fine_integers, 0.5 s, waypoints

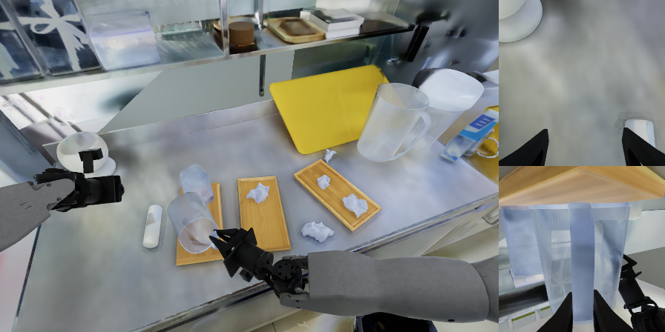R 458 126 107, 62 75 -23, -77 64 1, 16. L 589 416 140, 58 4 -81, 8 -100 1, 59. Base. Head -4 47. Camera 164 54 683, 68 -3 -74, -5 -100 0
45831,12635,10671,-7835,16773,6274,1620,58887,41554,13994,-29703,-1234,-9577,5935,0,0,0,-662,8198

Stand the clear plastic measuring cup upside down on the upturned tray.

45716,12367,10070,-7849,16889,6134,0,58886,41555,13991,-29737,-1255,-9528,6025,0,0,-5,-654,8197
